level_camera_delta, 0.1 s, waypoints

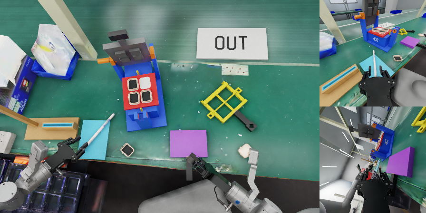R 16 759 108, -76 -10 64, 17 92 34, 39. L -379 797 178, 57 43 71, 78 0 -62, 33. Camera 857, -11 93 35, 99 12 0

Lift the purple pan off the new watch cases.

R525579437465521521502 L500500500500500499501
